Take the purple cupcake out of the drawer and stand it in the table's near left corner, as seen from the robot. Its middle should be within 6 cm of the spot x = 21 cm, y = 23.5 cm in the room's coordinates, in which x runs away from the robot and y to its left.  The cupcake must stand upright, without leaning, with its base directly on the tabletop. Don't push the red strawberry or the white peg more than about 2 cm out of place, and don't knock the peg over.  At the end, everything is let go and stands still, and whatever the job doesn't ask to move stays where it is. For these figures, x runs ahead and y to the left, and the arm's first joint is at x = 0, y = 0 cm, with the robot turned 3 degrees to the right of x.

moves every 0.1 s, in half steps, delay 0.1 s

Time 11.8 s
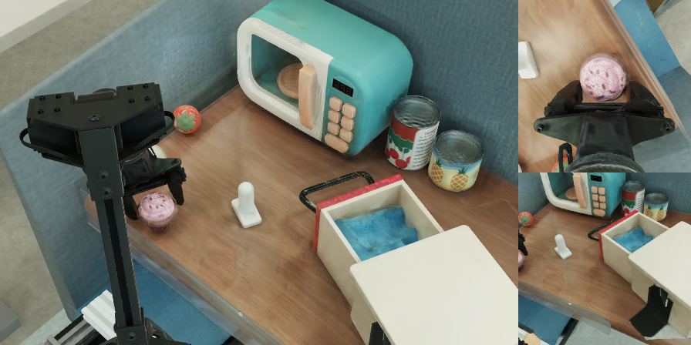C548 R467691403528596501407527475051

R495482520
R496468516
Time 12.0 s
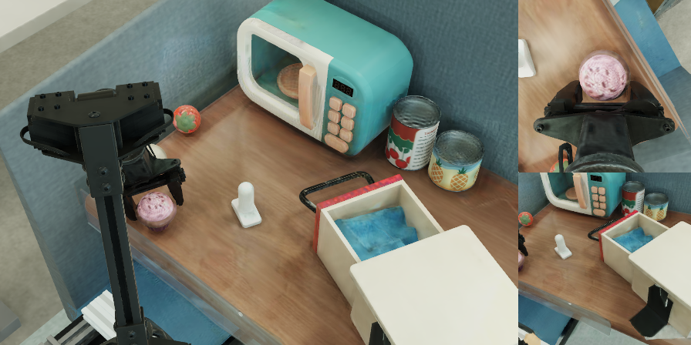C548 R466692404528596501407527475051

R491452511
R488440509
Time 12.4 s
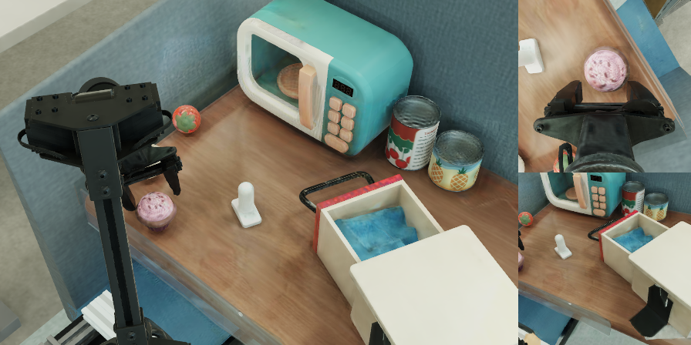C548 R466686404531595498408529475051

R492408510507500502500
R494420510507500502500
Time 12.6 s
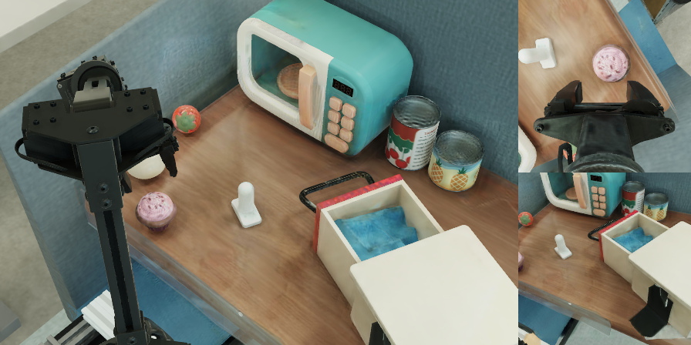C548 R466677405531595498408529475051

R495450505507498502500
R497472505507500504500
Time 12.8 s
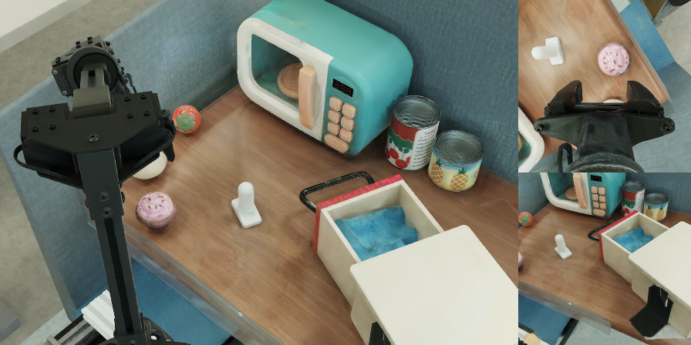C548 R465672405531595499408530475051

R497482505
R499484502
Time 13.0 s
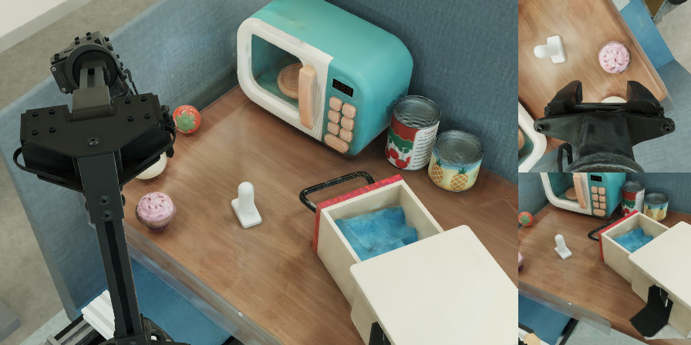C548 R465671405531595500408530476051

R499484504
R499484504
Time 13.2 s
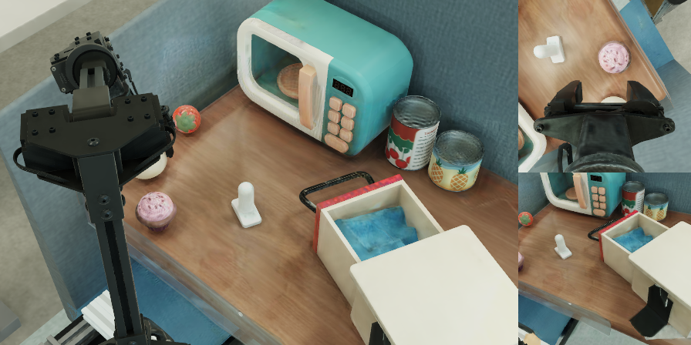C548 R465671405530595500408529476051

R499488502
R501492502
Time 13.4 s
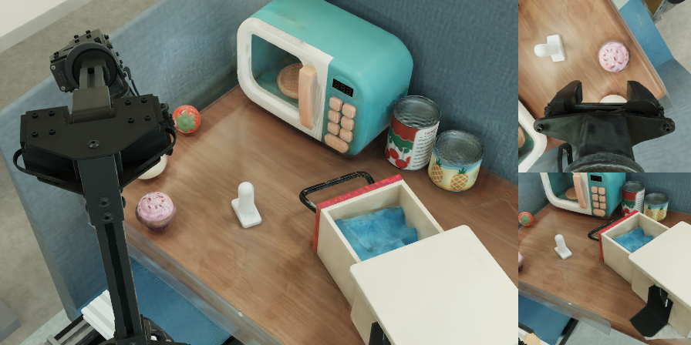C548 R465670405530595501407529476051

R501494502
hold
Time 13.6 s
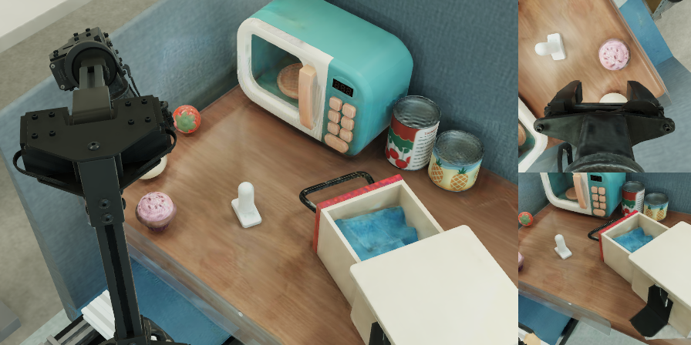C548 R465670406529596502407529476051

hold
hold
